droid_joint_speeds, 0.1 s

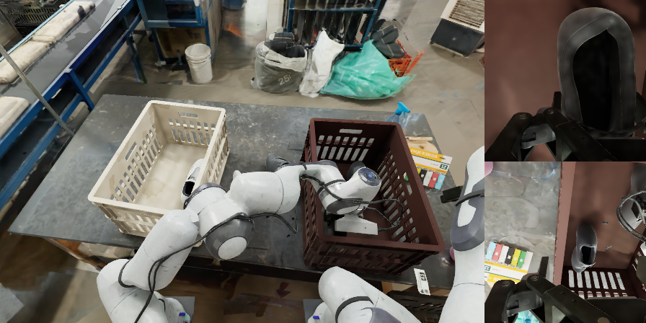R joints -36 -43 -15 -135 3 105 -49, 254 -583 464, 30 0 -95, 0 100 0, 88. L joints -47 47 -24 -76 20 119 -69, 330 -356 125, 0 0 -100, 9 100 0, 68. Camera -113 -7 1112, 61 3 -79, 2 -100 -2

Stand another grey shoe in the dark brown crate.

[0.00, 0.00, 0.00, 0.00, 0.00, 0.00, 0.00, 0.00, 0.01, -0.01, -0.01, -0.02, 0.00, 0.00, -0.01, 0.69]
